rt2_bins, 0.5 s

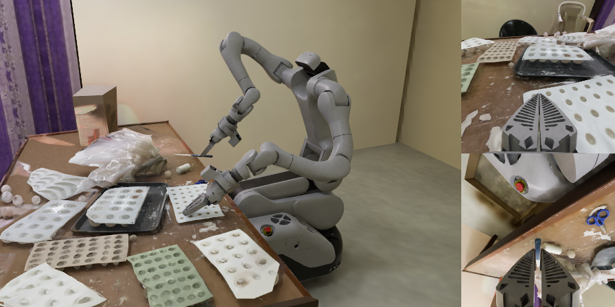R 427 -251 89, 47 -41 -78, 62 79 -5, 13. L 639 221 32, 76 -21 -61, -27 -96 0, 0. Camera 958 1629 802, -32 -88 -34, -94 34 0

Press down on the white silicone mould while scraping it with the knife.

0 115 181 129 135 125 200 255 128 128 129 128 128 128 255
